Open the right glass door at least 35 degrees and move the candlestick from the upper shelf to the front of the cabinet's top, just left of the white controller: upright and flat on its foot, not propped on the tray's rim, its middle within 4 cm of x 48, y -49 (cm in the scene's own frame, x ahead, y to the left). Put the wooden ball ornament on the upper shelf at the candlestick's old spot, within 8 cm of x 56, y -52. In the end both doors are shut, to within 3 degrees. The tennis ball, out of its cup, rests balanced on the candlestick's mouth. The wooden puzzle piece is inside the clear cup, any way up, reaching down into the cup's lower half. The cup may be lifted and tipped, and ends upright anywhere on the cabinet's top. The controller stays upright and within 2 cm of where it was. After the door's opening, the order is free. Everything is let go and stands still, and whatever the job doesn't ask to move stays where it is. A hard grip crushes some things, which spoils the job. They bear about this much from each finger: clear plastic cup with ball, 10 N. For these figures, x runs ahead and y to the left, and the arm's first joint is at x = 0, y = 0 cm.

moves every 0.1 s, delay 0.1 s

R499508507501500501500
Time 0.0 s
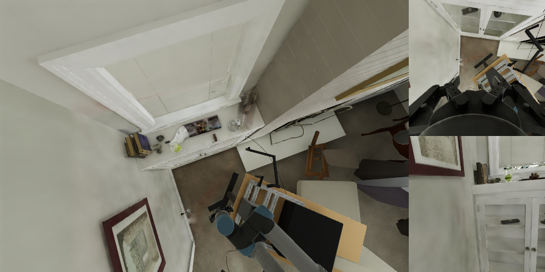C579 R523773191502600497589500545085

R497515514503501501500
R494533529506502502500
R492545539508502503500
R491557549510502504500
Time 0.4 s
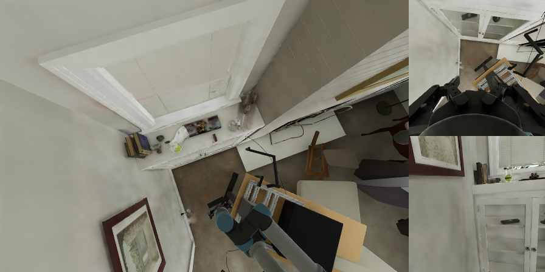C579 R521779198499600502590500544085

R491558550510502504500
R491560551510503504500
R492560550510503504500
R492560550511503504500
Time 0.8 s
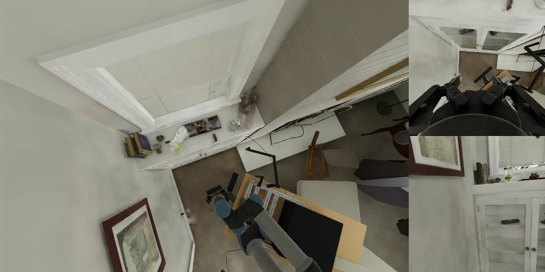C579 R517800217494598516591499541085

R492560550511502504500
R492561548510502504500
R492562547509502504500
R493563543509502503500
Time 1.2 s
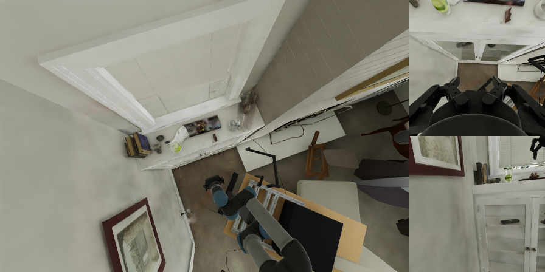C579 R514820235488595530593499538085

R494564541508502503500
R495565537508502503500
R495566535507502503500
R495568532507502503500
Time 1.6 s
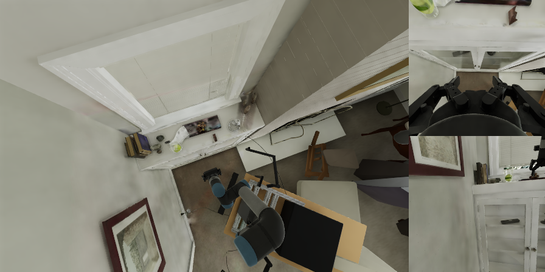C579 R511843251485590541594500535085

R496569530506501502500
R497570526506501502500
R497570524505501502500
R497572520505501502500
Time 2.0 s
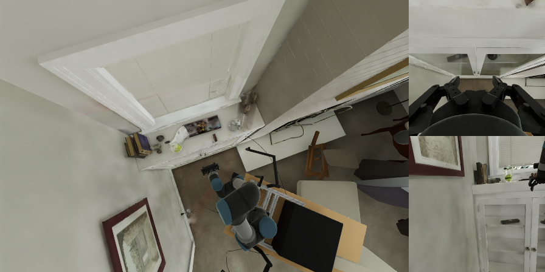C579 R509867262482585549594500534085

R498574518504501501500
R499576514504500501500
R500577512503500501500
R500578509503500501500
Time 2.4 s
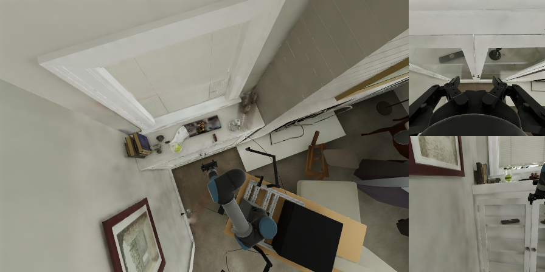C579 R507894269481582555594500533085

R500578507
R500578507502500501500
R500578507502500501500
R501579507503500501500
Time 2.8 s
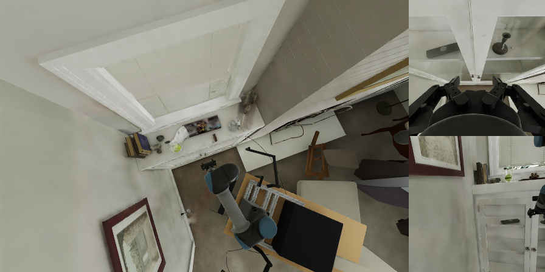C579 R507922273480579557594500533085

R501579506
R501578506502500500500
R500578506502500501500
R501579506503500501500
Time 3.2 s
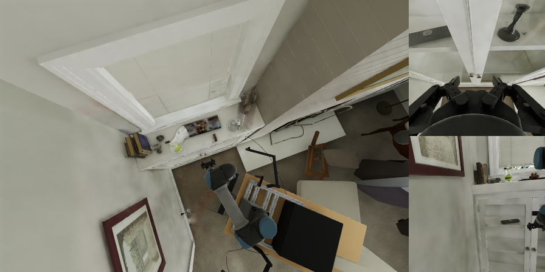C579 R506949276479577560594500533085

R501579506
R501577506502500500500
R501574505502500500500
R502558503
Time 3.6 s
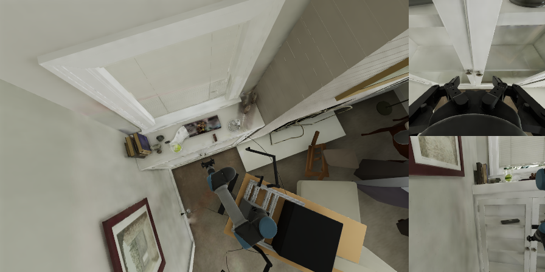C579 R506977279478574563594500533085

R502542501501500500500
R502520500
R502509499
R502502498
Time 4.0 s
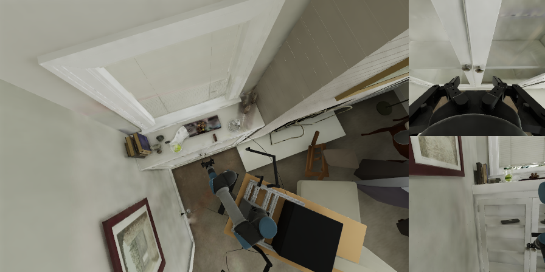C579 R506990280477573565594500533085

R501502498
R501501499
R501502498
R501501498
hold
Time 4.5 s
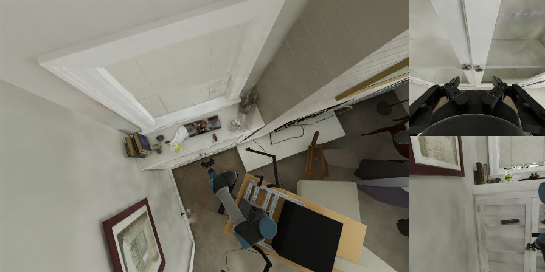C579 R506990280478573564594500533085

hold
hold
hold
R500503507500500500462
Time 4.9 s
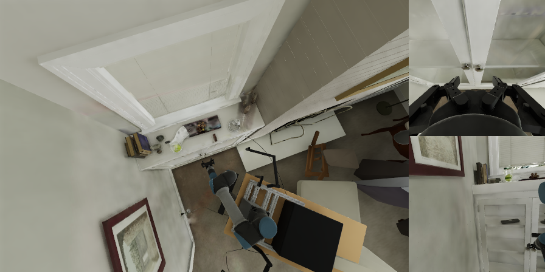C579 R506991279478573564594500533085

R500507513500500500462
R500511519500500500462
R500513520500500500477
R499515519500500500491
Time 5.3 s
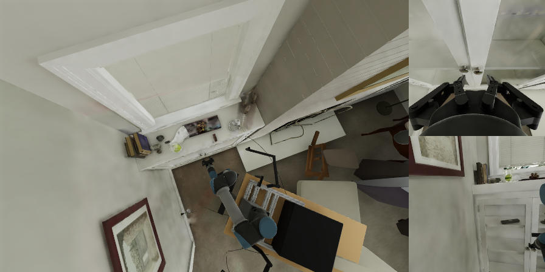C579 R506993285478573564594500533051

R499516516
R498517513
R497517513
R497517511
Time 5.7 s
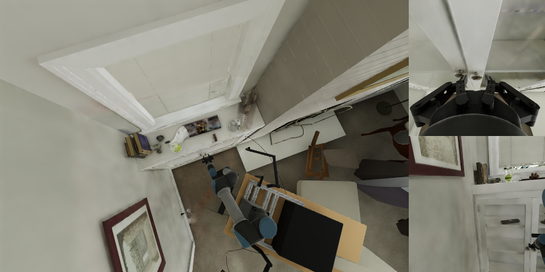C579 R505998291477573564594500533047

R498516510
R500510505
R501505501
R502502498
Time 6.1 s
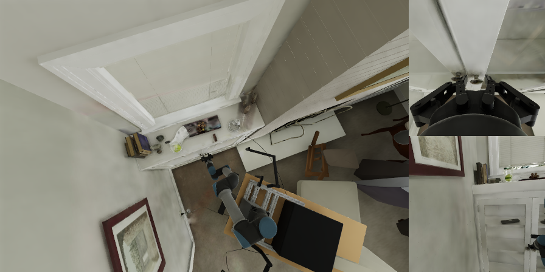C579 R504999295478573564594500533047

hold
hold
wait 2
R500501499500500500484
R500500499500500500484
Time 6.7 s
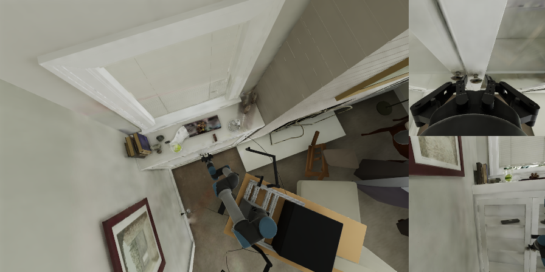C579 R504999294478573564594500533046

R500500499500500500485
hold
R503500491
R507500483
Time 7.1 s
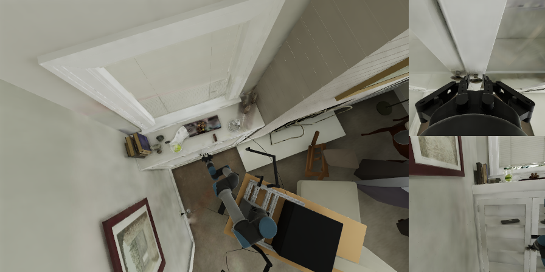C579 R504999294478573564594500533033

R513500472500498500500
R516500467
R519500464499497500500
R520500465499498500500
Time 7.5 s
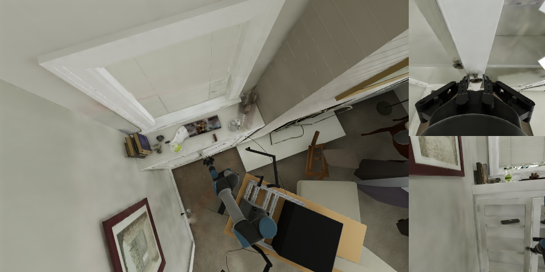C579 R509999284476573564594500535033

R518500470499497500500
R516500475
R509500486
R504499494
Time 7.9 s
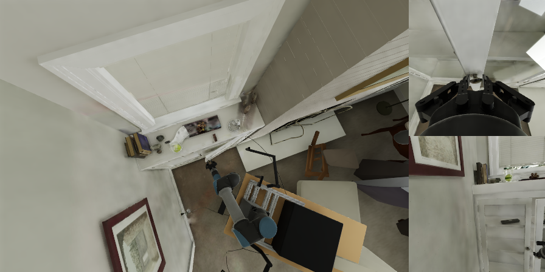C579 R515999274474573563593500538033

hold
hold
R499499501500500500527
R499499500500500500527
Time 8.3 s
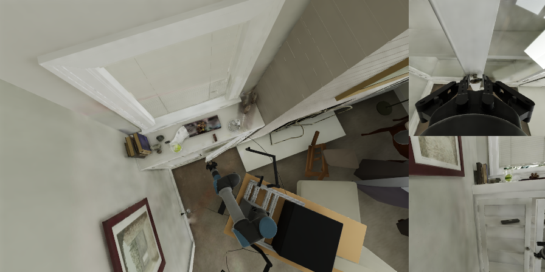C579 R516999273475574563593500538033

R500499500500500500527
R500499501500500500515
R499499502
R499499502
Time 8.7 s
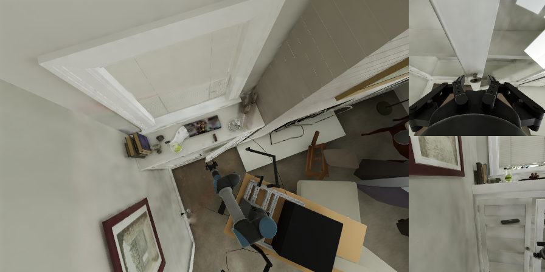C579 R516999272475574562593500538060

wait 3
R502492494
R505485488
R506466480502503500500
R505453477503507500500
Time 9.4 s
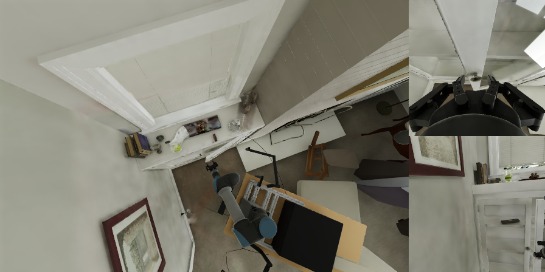C579 R517999270475574563593500537060

R497438484506515499500
R490434493508521499500
R482429502510527498500
R481428504511529498500
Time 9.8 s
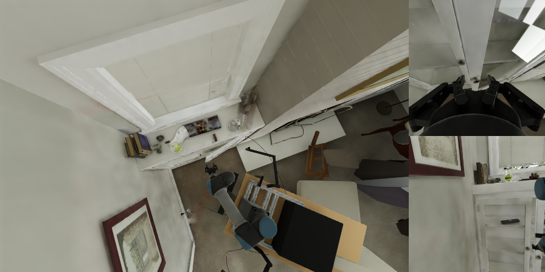C579 R515977265489568572598497518060

R479427507511530498500
R479427506511530499500
R479427506511531499500
R479427505512531498500
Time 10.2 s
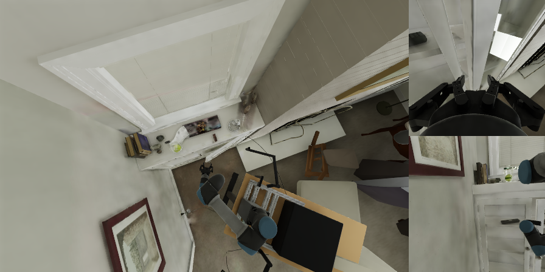C579 R508951268520558579598494479060

R479427506512530498500
R479426505511529498500
R490441508509523499500
R500455511507518500500
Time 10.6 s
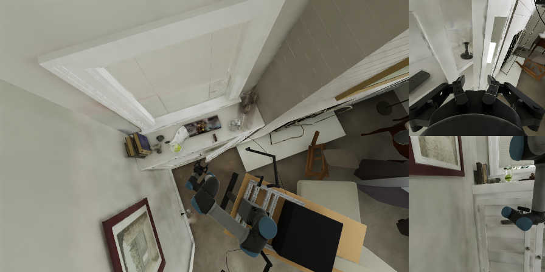C579 R501925270551546573583497444060

R518478517504509500500
R530490521501504500500
R533499520
R529501516
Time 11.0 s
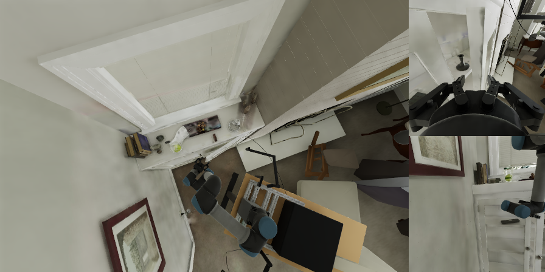C579 R507916277559543569576500435060

R517503507
R510504501
R503505497
R503504498
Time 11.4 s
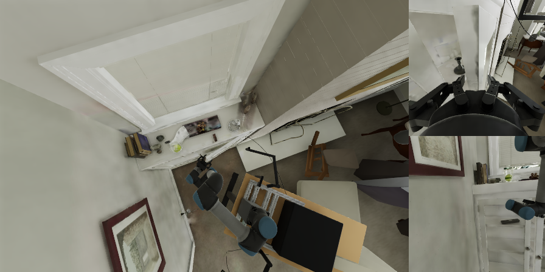C579 R512915280559543569576500435060

R502504498
R502504498
R502503498
R501502499
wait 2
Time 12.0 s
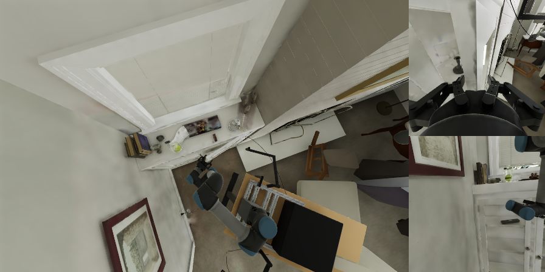C579 R512916280559543568576500435060

R504500493
R509500487
R514500479
R515498477
R522497468501502500500
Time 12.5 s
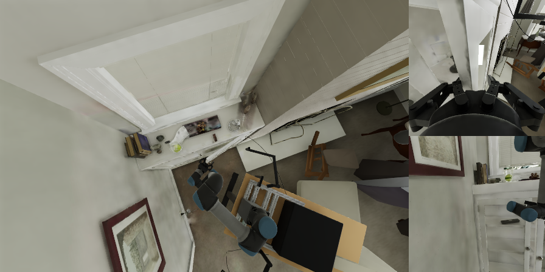C579 R516917274559543568576499435060

R528496462501503500500
R534496458501505501500
R536496459501504501500
R539496461501505501500
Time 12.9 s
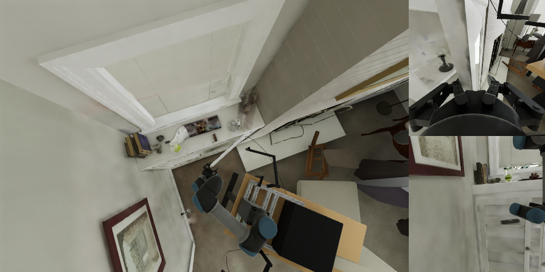C579 R527917260562543566573499431060

R541496462501504500500
R543497464500505500500
R544497466500505500500
R547498468500505501500
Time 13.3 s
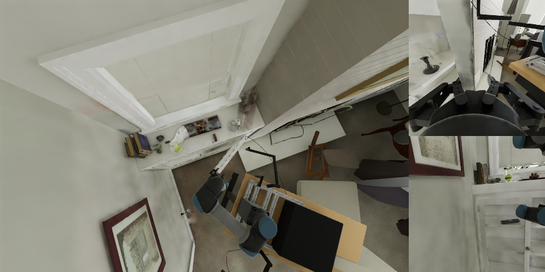C579 R543916246566542562569499427060

R549499469501505501500
R551499471500504500500
R551499473500505499500
R545499479500504500500
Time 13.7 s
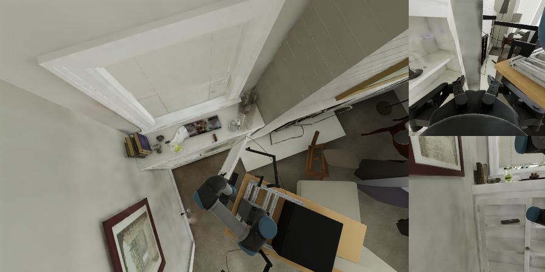C579 R560916235569543558564500423060

R538500484500504500500
R530500489
R526499490500502499500
R515499495
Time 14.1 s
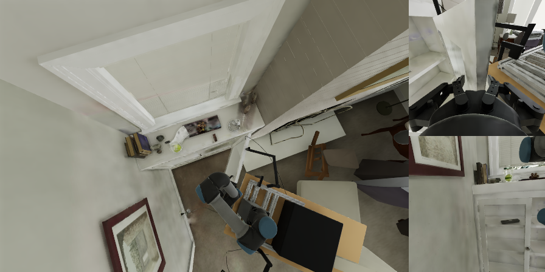C579 R573916229572543555561500421060

R507499498
hold
hold
hold
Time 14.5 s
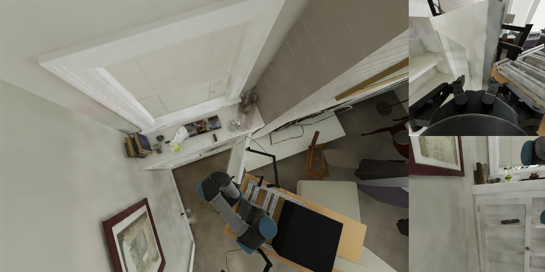C579 R576916228572542555561500420060

hold
hold
R495499492
R491500484
R477499471500499501500
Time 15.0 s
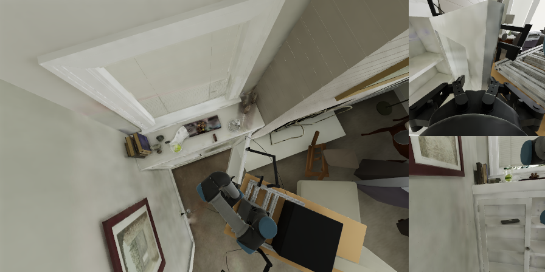C579 R576916226572542555560499420060

R467499465500498501500
R449498478500494502500
R439499497499490502500
R434500518499486502500
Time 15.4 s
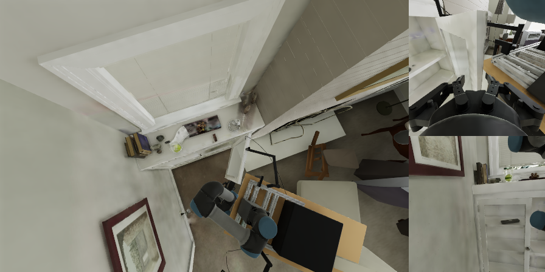C579 R563916217570543557564499423060

R435500526499485502500
R446501540499484502500
R455502548498484502500
R470504560498483501500
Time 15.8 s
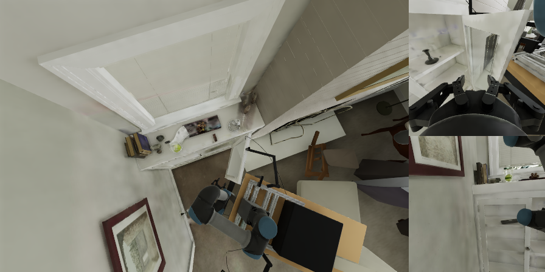C579 R542917227557546569577500437060

R477506567499483501500
R483507571499483501500
R484507572499483501500
R484507572498483500500
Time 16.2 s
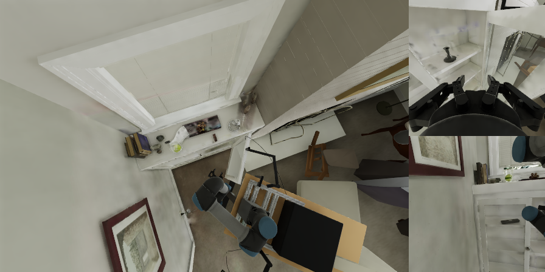C579 R533919251540548578589500454060

R485507572498483500500
R486508571498484500500
R487508571499484501500
R491510571499487501500
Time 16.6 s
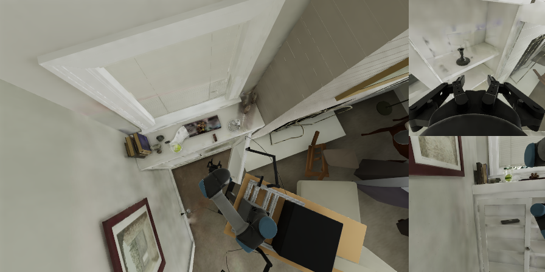C579 R528922277523550584597499474060

R495512571500489501500
R501514568500494500500
R504515566500495500500
R505512549
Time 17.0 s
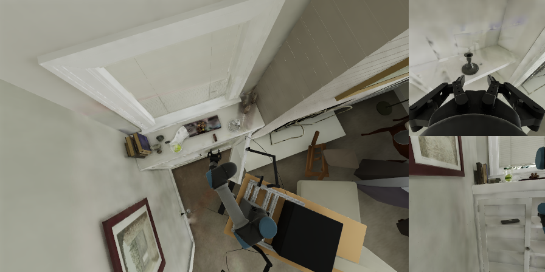C579 R527926303512550586599500486060

R504509535
R501504515
R500502507
hold
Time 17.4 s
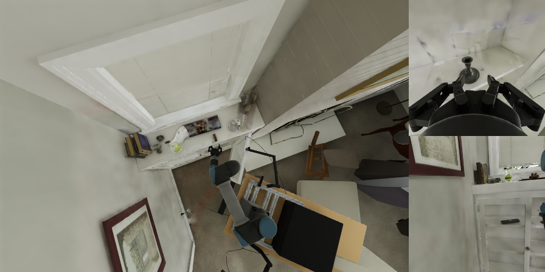C579 R529929314511550586599500488060

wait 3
R495501510
R491502519
R485503532
R483505537
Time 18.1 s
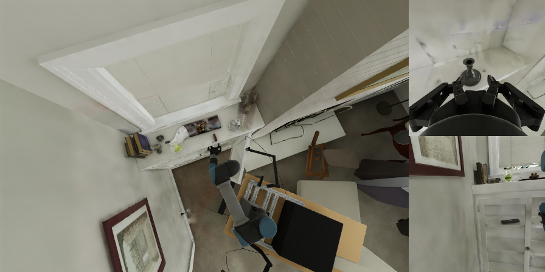C579 R527929319511551586599500488060

R487508536
R493510531
R499511524
R501511522
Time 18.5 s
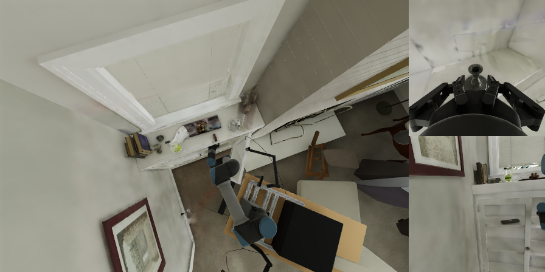C579 R523932331510550586599500488060

R502508512
R501504506
hold
hold
